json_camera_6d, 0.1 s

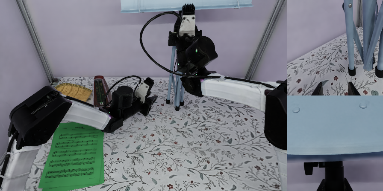R 132 -264 647, 0 -95 32, 100 -2 -5, 23. L 36 2 817, 66 -36 66, 73 54 -43, 33. Camera 671, -1 -76 -65
{"right": {"position": [0.132, -0.264, 0.647], "rotation": [-0.056, -0.320, -0.946, 0.998, -0.020, -0.053], "gripper": 0.023}, "left": {"position": [0.036, 0.002, 0.817], "rotation": [0.205, -0.761, -0.615, 0.727, 0.540, -0.425], "gripper": 0.033}}

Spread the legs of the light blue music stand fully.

{"right": {"position": [0.140, -0.269, 0.625], "rotation": [0.000, -0.235, -0.972, 1.000, 0.025, -0.006], "gripper": 0.000}, "left": {"position": [0.036, 0.002, 0.817], "rotation": [0.205, -0.761, -0.615, 0.726, 0.540, -0.426], "gripper": 0.032}}
